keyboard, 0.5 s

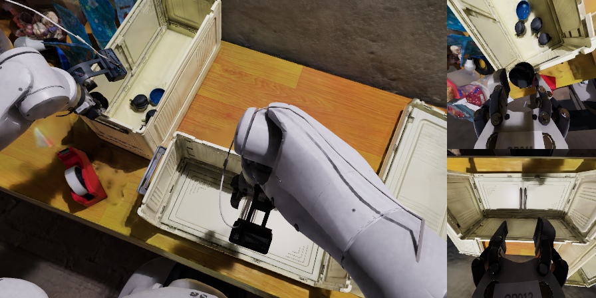R 63 657 129, -4 98 -19, -94 2 33, 55. L -310 672 378, 3 92 38, 57 30 -77, 52. Camera 938, 0 93 36, 100 0 0

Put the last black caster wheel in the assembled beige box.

L> d13 f30 w36 k2 q1 x41
